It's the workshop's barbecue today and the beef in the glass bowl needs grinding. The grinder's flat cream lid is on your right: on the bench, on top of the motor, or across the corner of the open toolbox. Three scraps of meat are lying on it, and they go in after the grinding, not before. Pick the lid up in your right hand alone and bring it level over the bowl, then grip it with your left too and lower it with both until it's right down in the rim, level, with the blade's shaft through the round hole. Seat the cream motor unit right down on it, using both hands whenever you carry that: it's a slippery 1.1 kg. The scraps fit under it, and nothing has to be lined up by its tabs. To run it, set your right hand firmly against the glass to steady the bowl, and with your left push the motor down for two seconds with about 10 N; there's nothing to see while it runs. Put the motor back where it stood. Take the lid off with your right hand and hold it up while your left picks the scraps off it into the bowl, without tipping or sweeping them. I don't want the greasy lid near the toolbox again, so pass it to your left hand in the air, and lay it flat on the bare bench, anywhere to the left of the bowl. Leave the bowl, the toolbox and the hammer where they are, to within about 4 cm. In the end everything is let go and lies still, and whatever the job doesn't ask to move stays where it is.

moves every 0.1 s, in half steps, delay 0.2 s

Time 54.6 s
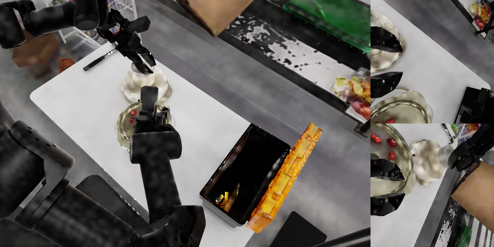C558 R472703392511563577599500486024e484639264 L464696439548587492483501402038e357633423

R514496446498510501500 L544482482504510517500
R506498468 L522490493504506509500
R499502489 L510492500
L500498506
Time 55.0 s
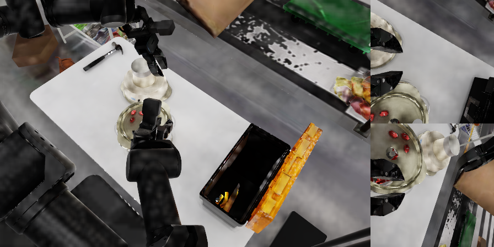C558 R477702379518564574597500477024e484632254 L474693433533594490473499404036e378621420

L501498504
L501498504
L501498504
L501498504
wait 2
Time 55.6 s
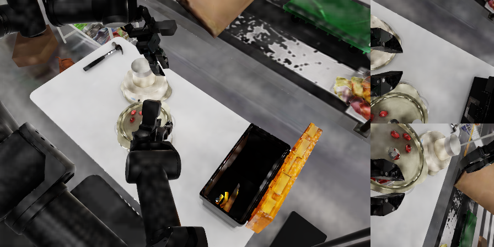C558 R476702378518565574597500477024e484631253 L474692433533594491472500404036e379620420

hold
R501518513
R503534521
R505530514
R505526512
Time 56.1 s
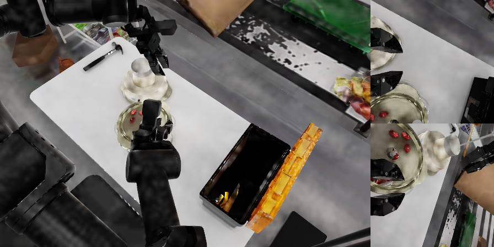C558 R476704380518564575597500477024e483633254 L474692433533594491472500404036e379620420

R503526513
R501526511
R502520507
R503516505
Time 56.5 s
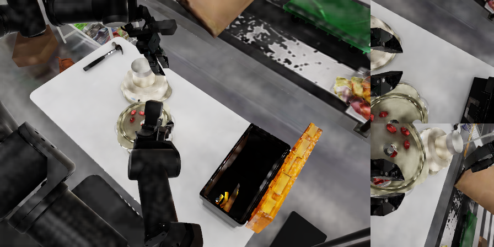C558 R477709383518564574597500476024e482638257 L474692433533594491472500404036e379620420

R501516502
R501514502
R500514500
R500516500
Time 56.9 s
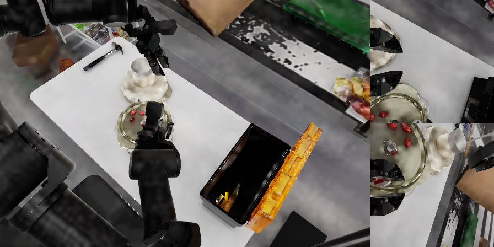C558 R477712384518565574597500476024e481640258 L474692433533594491472500404036e379620420

R500514500
R499510498
R499504498
R499504498500500500475
